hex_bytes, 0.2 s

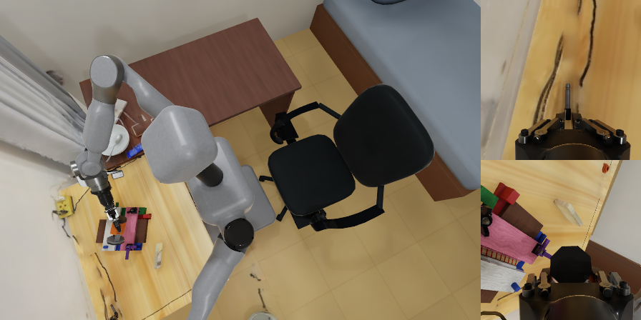R -512 1020 30, 18 60 -78, 57 -71 -41, 52. L -553 1197 -339, -14 97 19, 77 -1 63, 9. Camera 1188, 0 95 31, 100 0 0

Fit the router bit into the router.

800800800800800800E0C836800768800800800FFF
